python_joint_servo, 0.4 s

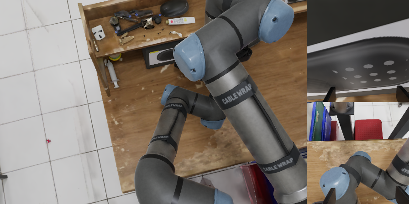R joints -68 -111 -53 -128 99 -160, 518 -161 387, -41 0 -91, 1 100 0, 87. L joints -123 -139 -81 -18 125 -15, 702 -159 60, 67 24 -70, -1 -94 -34, 88. Camera 304 69 1207, 22 -5 -98, -24 -97 0
right.servo_j([-1.188, -1.942, -0.930, -2.237, 1.725, -2.785])
right.gripper.move(0.087)
left.servo_j([-2.142, -2.432, -1.414, -0.320, 2.178, -0.256])
left.gripper.move(0.088)

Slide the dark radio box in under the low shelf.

left.servo_j([-2.189, -2.299, -1.607, -0.288, 2.203, -0.306])
